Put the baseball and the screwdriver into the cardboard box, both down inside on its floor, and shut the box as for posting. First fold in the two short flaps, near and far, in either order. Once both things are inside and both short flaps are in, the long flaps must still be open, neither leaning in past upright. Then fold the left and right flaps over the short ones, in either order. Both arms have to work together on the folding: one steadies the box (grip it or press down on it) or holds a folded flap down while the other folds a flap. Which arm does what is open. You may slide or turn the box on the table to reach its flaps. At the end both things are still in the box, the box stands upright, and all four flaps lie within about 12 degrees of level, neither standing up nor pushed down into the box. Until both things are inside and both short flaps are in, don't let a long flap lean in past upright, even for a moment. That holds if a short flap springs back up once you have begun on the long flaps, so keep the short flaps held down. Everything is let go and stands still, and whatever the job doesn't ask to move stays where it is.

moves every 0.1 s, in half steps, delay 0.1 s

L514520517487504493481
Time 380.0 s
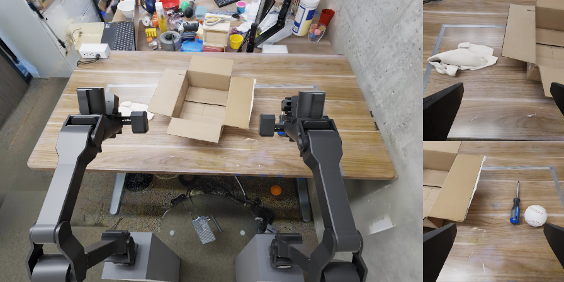C558 R554646362502566575600499498087 L430647365502567574600498500087

L528536531475510489481
L548562551458514480462
L560576564449518474475
L560588567446518474460
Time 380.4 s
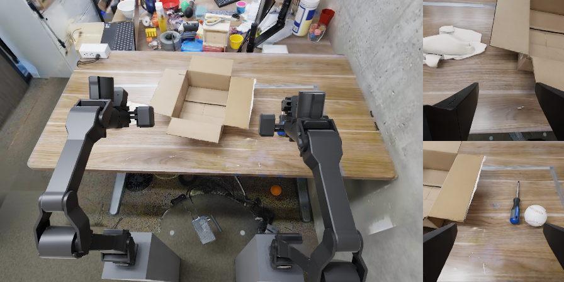C558 R554646362502566575600499498086 L438658374516583554599485495034

L558588561451518476474
L542590546466512483486
L528594531480508489490
L520592517493504496500
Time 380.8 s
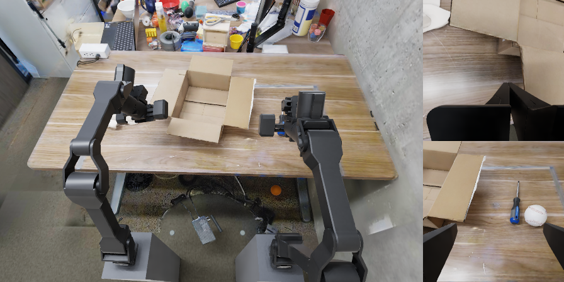C558 R555646362502566575600499498086 L446677383530591529595471493000

L517586511
L531552500
L542522495
L555504482499498501500
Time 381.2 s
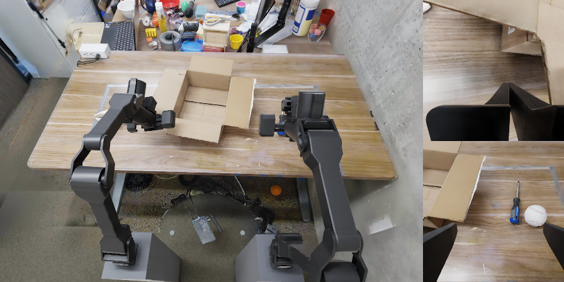C558 R555646362502566575600499498086 L452689383531591528595470492000

L560502472
L562502466496498501500
L565500464496498504500
L567500465494492506500
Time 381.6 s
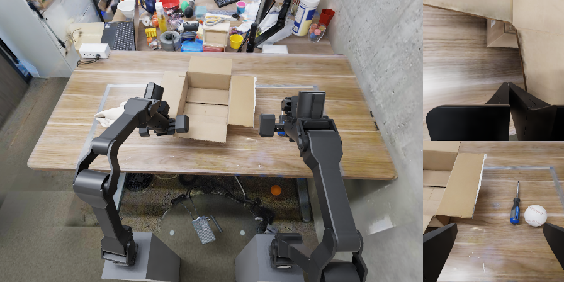C558 R555646362502566575600499498086 L465690377528592527596473494000

L565502467493484504500
L567500471494482503500
L570498471496482501500
L562500478497486500500
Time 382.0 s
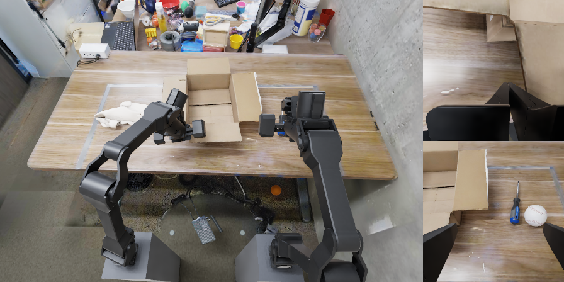C558 R555646362502566575600499498086 L478690371521594526597476505000

L554500483499490501500
L530500493
L510500499
hold
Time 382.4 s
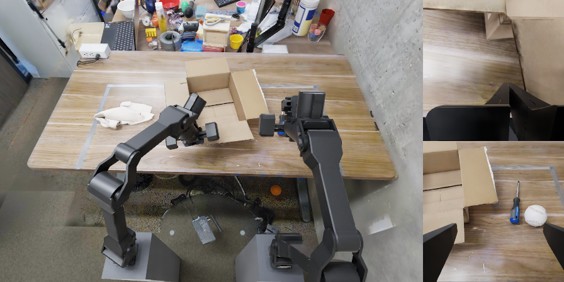C558 R555646362502566575600499498086 L485690368519595527597478510000

hold
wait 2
R514516511496512507500 L473494496499500499514
R527530521491524514500 L446484491501500499505
R544552538484540524500 L428480495513488482511
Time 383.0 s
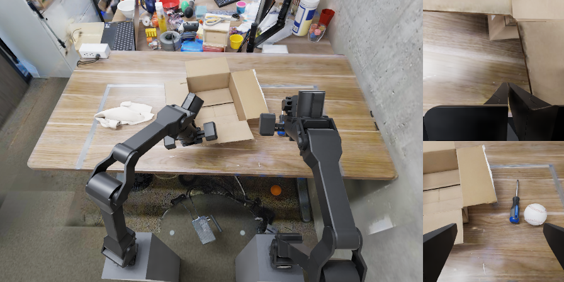C558 R557649364505568573600503491086 L480689368520594526597477510010

R555564547480552531500 L428482501524480465500
R562570551477556534500 L432484508533474451525
R562570551477558534500 L435480511537470447513
R560570553477556534500 L441482508534470446521
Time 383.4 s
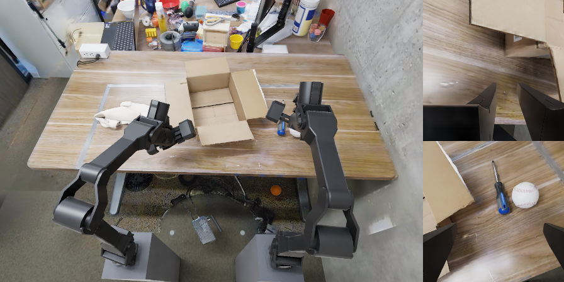C558 R569663373514581558586518453086 L466684369539577550583447518031

R560570553477556534500 L442484509533472448511
R562570551477558534500 L455488517533474454518
R559570551477556534500 L464490521530474459509
R558568550479556532500 L479496524526478463515
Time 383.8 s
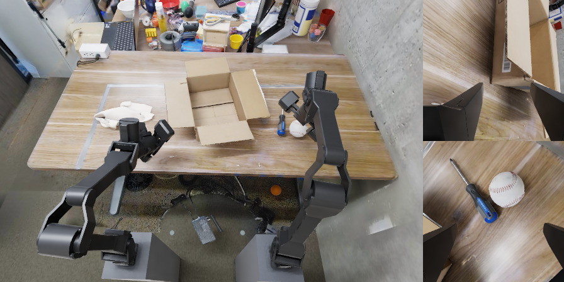C558 R581677383515592537555523420086 L457682373547548574556419517055

R555566547479554532500 L486498525521482465507
R541548536484540524500 L491500520516488473509
R527530524491526517500 L493500516513492482500
R511512511497510506500 L496502507506496492500
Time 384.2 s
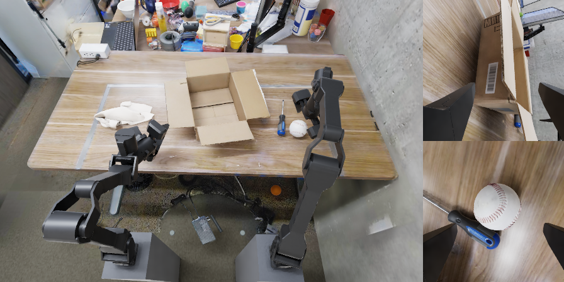C558 R589688390508597522525519405086 L454681377547529583538408511066

R503504503
hold
hold
hold
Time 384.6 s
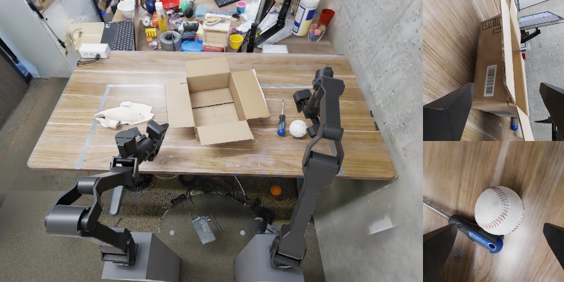C558 R589689390508597521524519405086 L454682377547528584537408511066

hold
R499518504 L510502513
R499536507 L520502528500502500500
R500550508 L528500540
R503552511 L529504541501504499500
R504550513 L528504537
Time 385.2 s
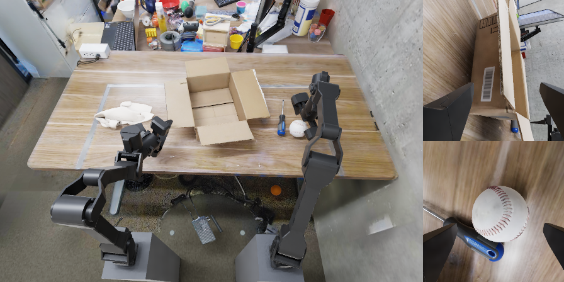C558 R589697392508597522524519405086 L459683384548528583537408510066

R504550513 L522504531
R503544511 L513496518501502499484
R503538509 L504490507501502499484
R501522504 L501488501500500500478
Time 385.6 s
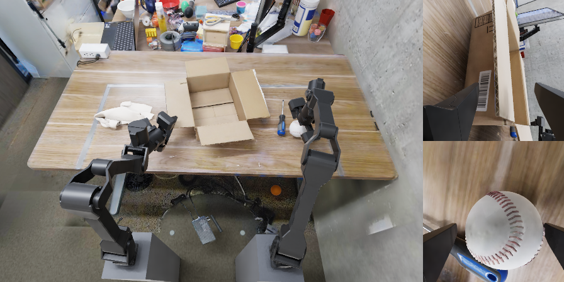C558 R590706394508597522524519405086 L461682388549527583537407509043

R499510501 L503488500500500500491
R500502500500500500473 L504488499500500500474
R501500499500500500473 L503488500500500500493
R500502500500500500486 L503488500500500500479
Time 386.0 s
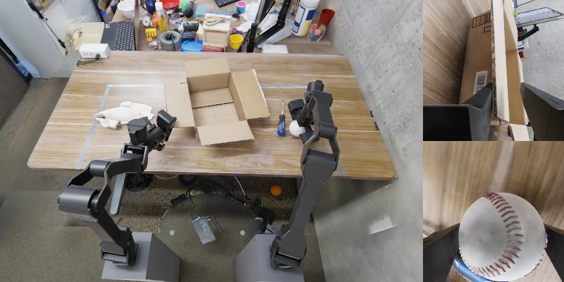C558 R590707394508597522524519405070 L462681388549528583537408509008

R500500500500500500489 L504486501
R501500499500500500489 L501492501500500500495
R500500500500500500489
hold
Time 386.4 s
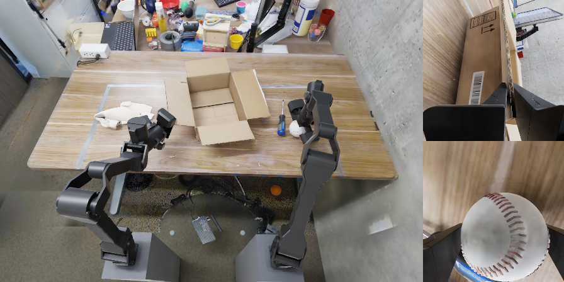C558 R590707394508597522524519405070 L462679388549528583537408509003

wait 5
R501472499504500499490
R499444499509500497490
R499402499514500497490
R499378499518500496490
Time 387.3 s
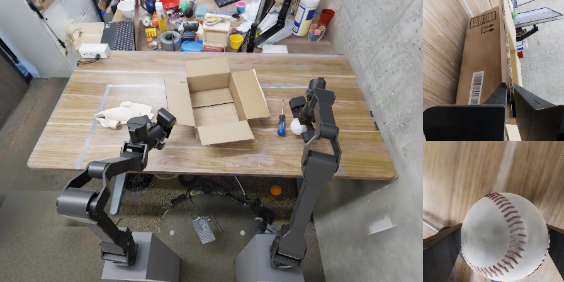C558 R590697394509596526525523406070 L462679388549528583537407509003

R489370497518494493490 L496498479500496500496
R477374494518488493490 L492502458500490500500
R434406490513468487490 L488506442499486499500
R400436487510450485490 L488506439499486499497
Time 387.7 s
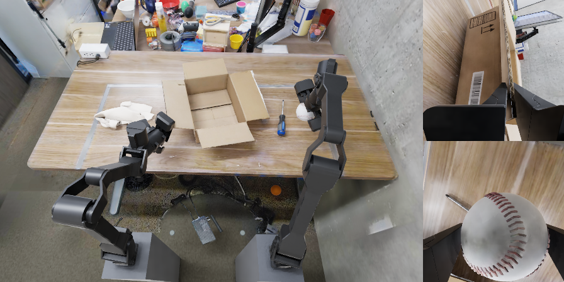C558 R585673393511592539534533412070 L461679381545528585536408511003

R376474482503438483490 L489502438500486500498
R373494482500434480490 L489504438500486500498
R370500482500434480490 L488502439499486499498
R370500482499434482490 L489504438499486499498
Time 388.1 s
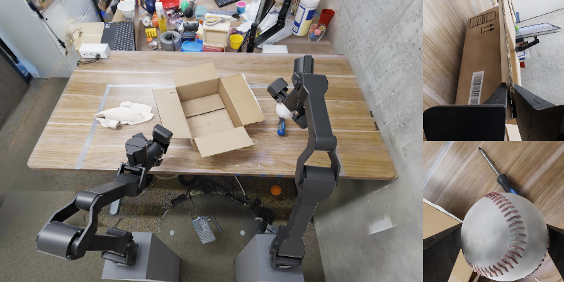C558 R559670390503590543573527438070 L459678369536527589535408514003

R370498479499434482490 L489504438499484499498
R371500481500434483490 L491506439499484499498
R370500479502434482490 L489502446499486499498
R369500481500434480490 L490502450500488500498
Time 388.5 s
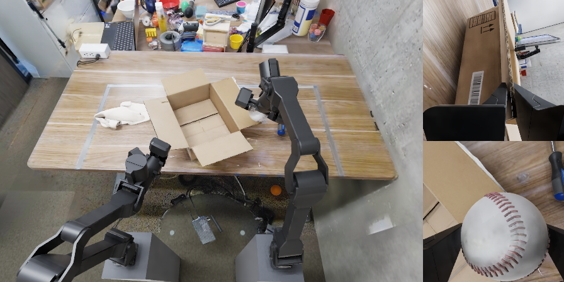C558 R534669387493591542596517478070 L457678357527527592533407518003

R370500479500434480490 L495504472500492500498
R371496481500434483490 L499504490
R373498479500436483490
R374498481500436483490
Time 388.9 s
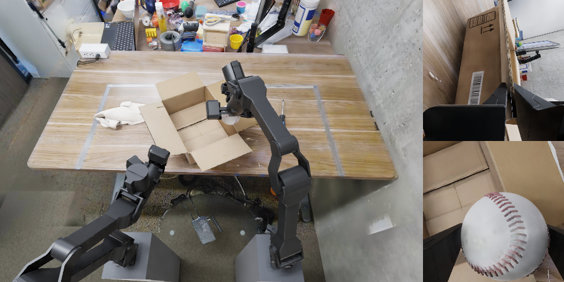C558 R508669383486592536597506524070 L456678353524527593533407518003

R404498485500452486490
R431498490501464490490
R469500497500484494490
R492500500
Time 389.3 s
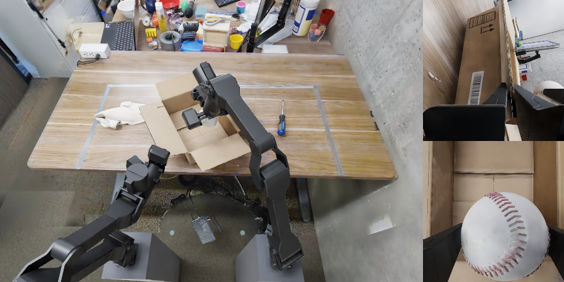C558 R492669380483593531587499550070 L456678353524527593533407518003

hold
hold
hold
hold
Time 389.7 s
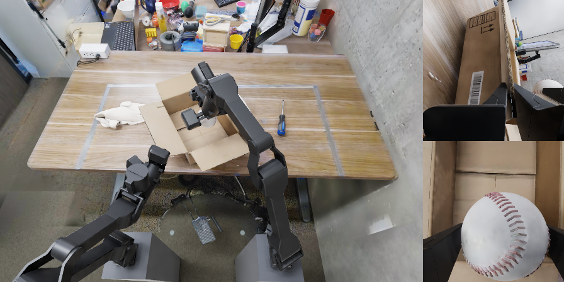C558 R493669381483593531587499549070 L456678353524527593533407518003

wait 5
R501524499494500497490
R500550497487500493490
R501578499482500490490
R501592499477500489490
R500594497477500489490
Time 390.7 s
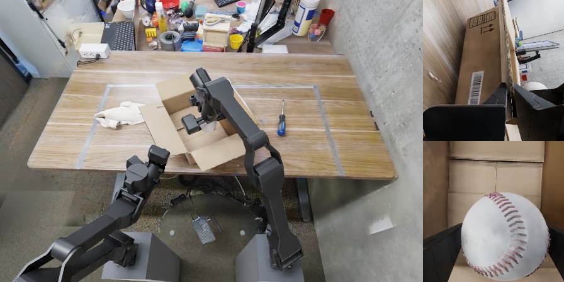C558 R493682380489597521587499549070 L456678353524527593533407518003

R499588501482500490490
R500568500489500494490
R500550500494500497490
R500538503
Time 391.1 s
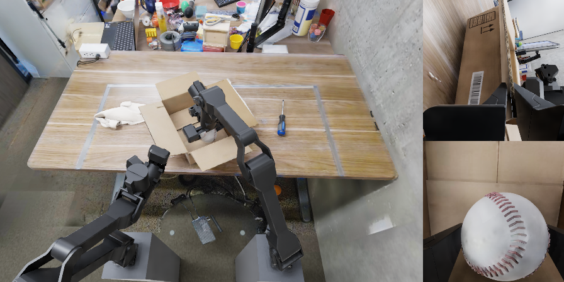C558 R493697380494599512587500549070 L456678353524527593533407518003

R501534501
R500520500
R500508500
hold
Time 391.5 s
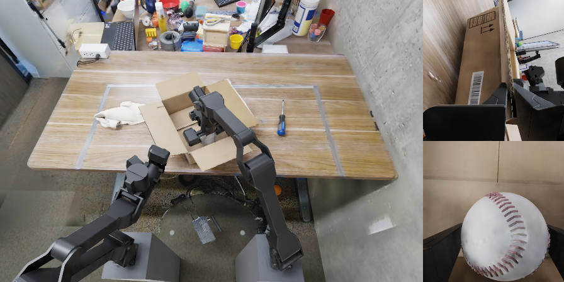C558 R493701380494599512587500549070 L456678353524527593533407518003

hold
hold
hold
R500500500500500500517
R500500500500500500517
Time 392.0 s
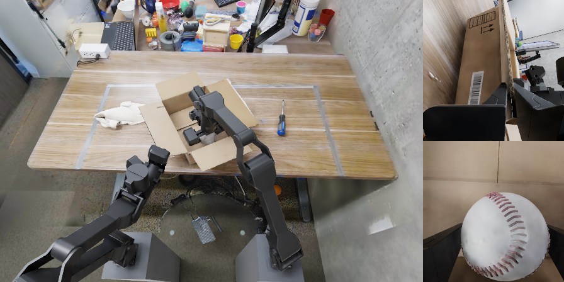C558 R493701380494599512587500549073 L456678353524527593533407518003

R500502500500500500513
hold
hold
hold
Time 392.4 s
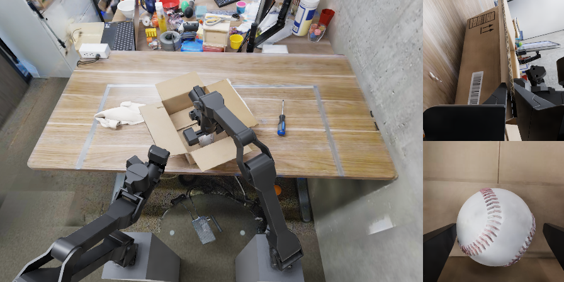C558 R493701380494599512587500549086 L456679353524527593533407519003

hold
R501472499504500501500
R501444499510500504500
R503408500514500509500
R501390499518500510500
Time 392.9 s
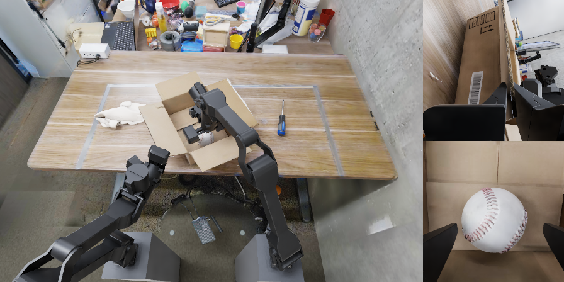C558 R493691380491598518587500549086 L456679353524527593533407519003

R524396504518506510500
R547410513520512509500
R586452522514522506492
R613484526508528503492
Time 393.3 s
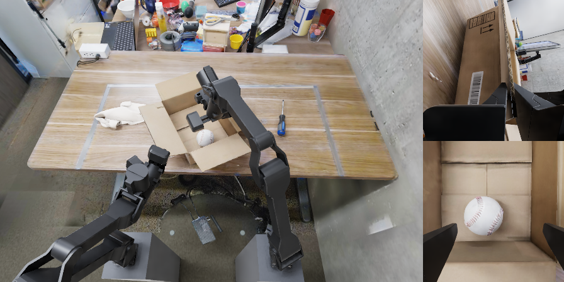C558 R501673382487594530590499543079 L456679353524527593533407519003

R627504532506532500493
R628504533506532500500
R623504531507532501492
R628504531507534501500
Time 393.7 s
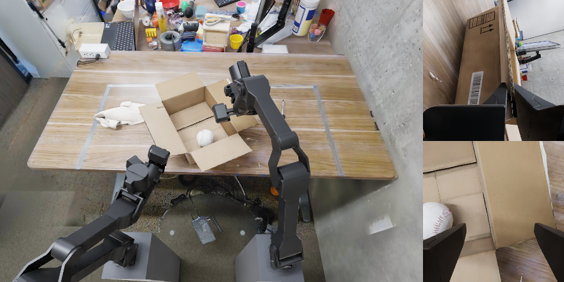C558 R527674389494593537598498521070 L456679353524527593533407519003

R627504529506532500491
R627502532506532500500
R626502533507532501491
R627504532507532501500
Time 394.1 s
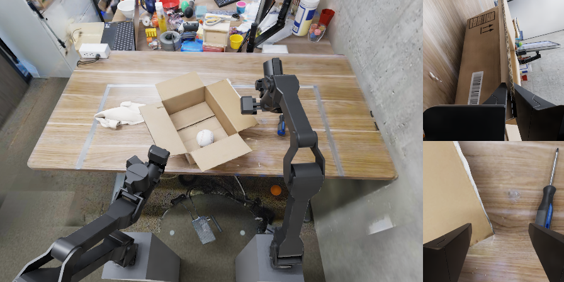C558 R553674395502591541600498499060 L456679353524527593533407519003

R616526532506528500492
R603546533506526500500
R566578530503516500495
R539596526501508501500
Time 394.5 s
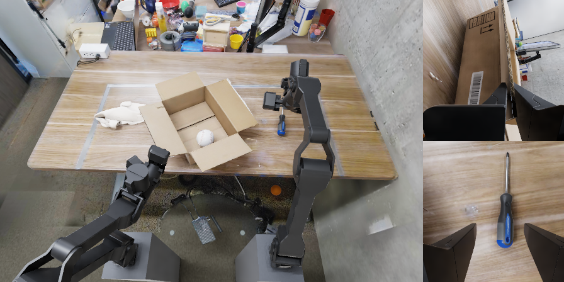C558 R573683401510589544598499480052 L456679353524527593533407519003

R513586518
R508566511
R503532506
R500510503
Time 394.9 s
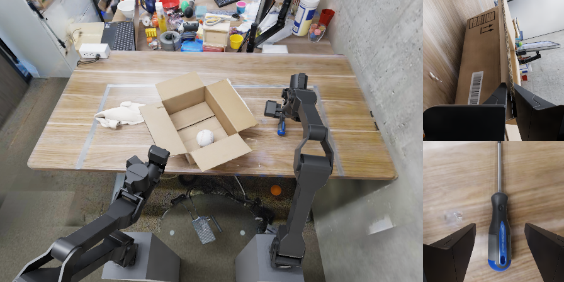C558 R575697403509589544598500480048 L456679353524527593533407519003

hold
hold
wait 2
R504524510
R507546518
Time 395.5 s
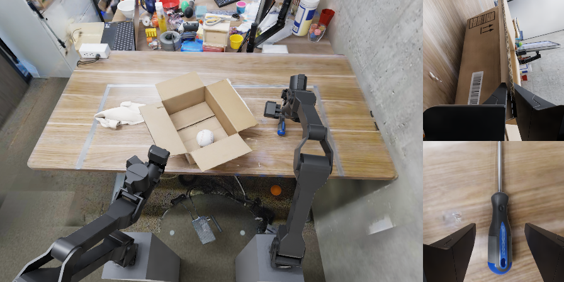C558 R575698404509589544598500480048 L456679353524527593533407519003

R508554523
R505550523
R505540523
R506536520
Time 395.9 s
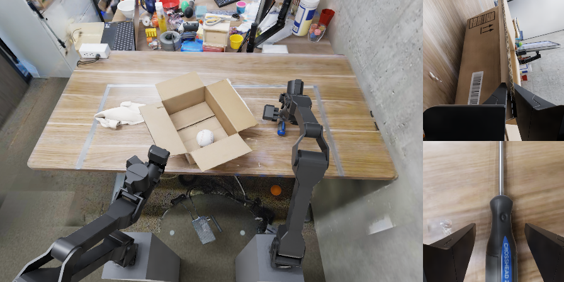C558 R576708408509590544598499480048 L456679353524527593533407519003

R503524511500500500489
R499508504500500500489
R500504500500500500482
R500504500500500500492
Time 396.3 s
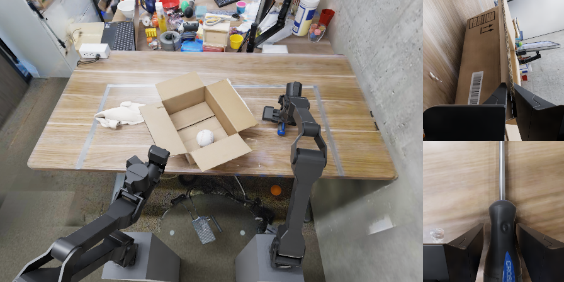C558 R576711409510589544598499480031 L456679353524527593533407519003

R501506499500500500483
R500504500500500500491
R500502500500500500491
R499504499499500501493
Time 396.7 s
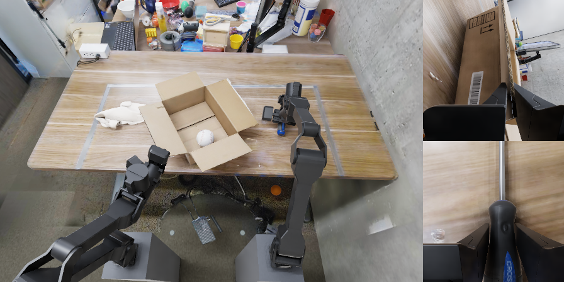C558 R576711410509589544598500480022 L456679353524527593533407519003

R500502497497500500493
R500500500500500500493
hold
R499504499
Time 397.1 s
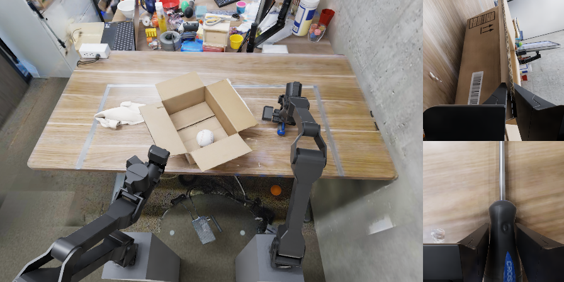C558 R576711410509589544598500480022 L456679353524527593533407519003

hold
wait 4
R500474494
R499448490
R497410486
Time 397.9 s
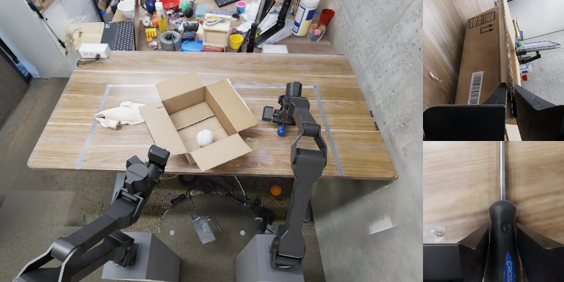C558 R576709408509590542598499480022 L456679353524527593533407519003

R496380484
R478374480503500503490
R461380480503500506490
R425404484503500511490
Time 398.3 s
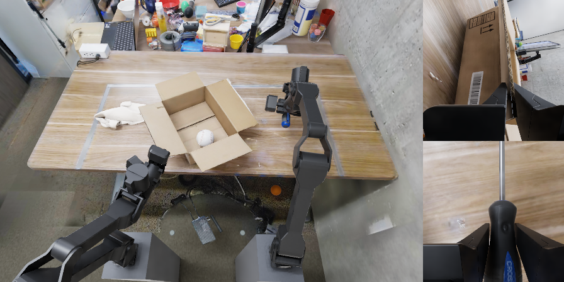C558 R573686405508590543598501480021 L456679353524527593533407519003

R403424487503500514504
R383456492504500518500
R376478496504500521500
R374492495504500521500
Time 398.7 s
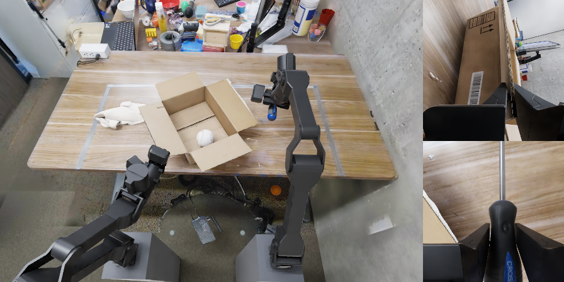C558 R551676404498590544597512479021 L456679353524527593533407519003

R373494496504500521500
R374496498503500520500
R373494499504500521500
R374494498504500521500
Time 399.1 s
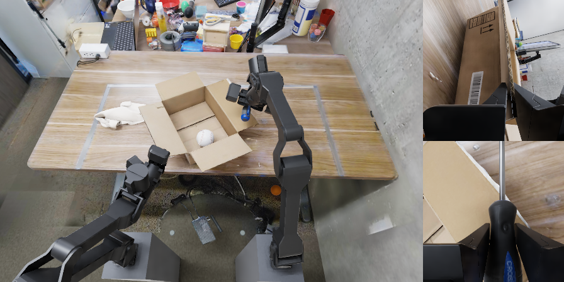C558 R526677403487588545595525479021 L456679353524527593533407519003

R374494498504500521500
R373492496504502521500
R374492498504502521500
R377492498504500521500
